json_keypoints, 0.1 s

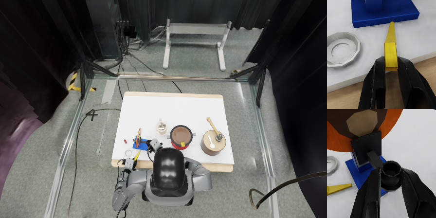R 277 131 94, 61 71 -35, 76 -65 0, 21. L 181 217 27, 83 -30 -46, -34 -94 0, 14. Camera -124 22 1224, 50 1 -87, 2 -100 0
{"right": {"points": [203.7, 45.3, 135.6, 261.6, 143.9, 93.7, 292.6, 117.2, 93.6]}, "left": {"points": [81.1, 252.7, 82.2, 175.5, 201.0, 26.7, 186.9, 232.6, 26.7]}}

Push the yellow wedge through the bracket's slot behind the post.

{"right": {"points": [203.9, 45.1, 135.5, 269.6, 137.0, 93.6, 284.7, 123.9, 93.5]}, "left": {"points": [80.4, 253.2, 83.8, 176.8, 208.1, 27.5, 183.6, 227.0, 27.5]}}
